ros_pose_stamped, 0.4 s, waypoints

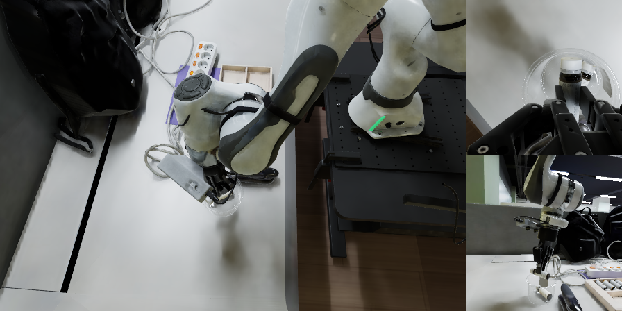R 450 298 108, -10 18 -98, 77 -61 -19, 22. Camera 383 585 875, 4 -45 -89, -100 -7 -1
pose: {position: {x: 0.4504, y: 0.2979, z: 0.1082}, orientation: {x: -0.897, y: -0.431, z: 0.005, w: 0.102}}
gripper: {position: 0.0216}

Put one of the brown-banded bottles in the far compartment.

pose: {position: {x: 0.4369, y: 0.2274, z: 0.1372}, orientation: {x: -0.811, y: -0.577, z: 0.009, w: 0.094}}
gripper: {position: 0.0000}
